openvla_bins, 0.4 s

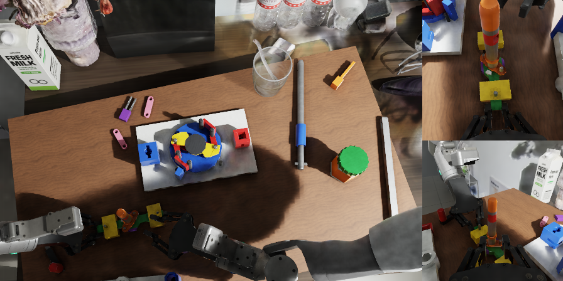R -111 164 876, -93 -29 23, 34 -91 25, 24. L -237 186 949, 69 7 72, 23 92 -31, 16. Camera 1042, 0 -32 -95

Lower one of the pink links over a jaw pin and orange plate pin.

151 120 157 117 175 52 82 128 128 128 128 128 128 20
